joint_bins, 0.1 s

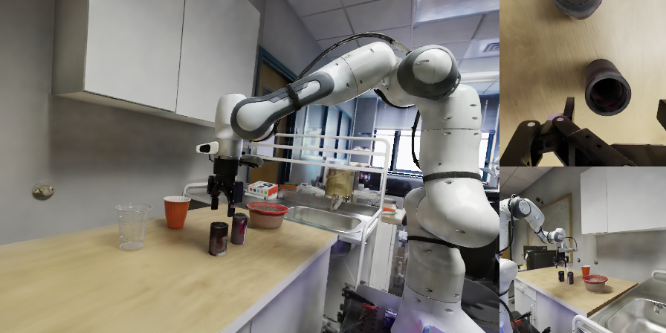R joints 20 3 -2 -118 0 122 -56, 531 177 275, 0 0 -100, -97 26 0, 82. Camera 85 741 464, 54 -84 -6, -83 -54 9

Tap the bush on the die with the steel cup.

128 128 128 128 128 128 128 238
